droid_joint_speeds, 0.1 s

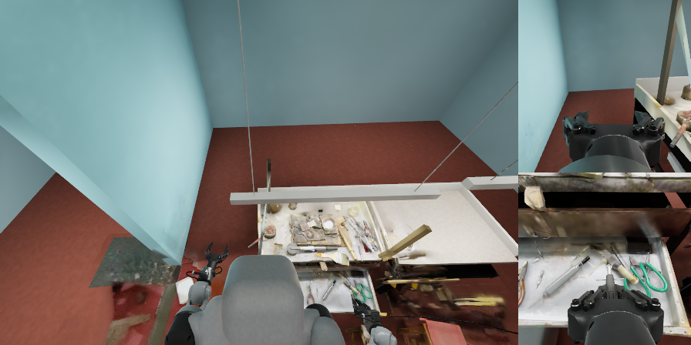R joints 70 -71 -106 86 13 -11 -42, 164 -575 -109, 63 -1 -78, 0 -100 2, 18. L joints 98 -73 -35 -129 -12 18 2, 419 216 165, 95 -15 -26, -16 -99 1, 89. Camera -40 -42 1300, 66 1 -75, -1 -100 -3

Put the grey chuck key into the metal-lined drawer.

[0.02, -0.03, 0.03, 0.01, -0.04, 0.00, -0.02, 1.00, 0.00, 0.00, 0.00, 0.00, 0.00, 0.00, 0.00, 0.00]
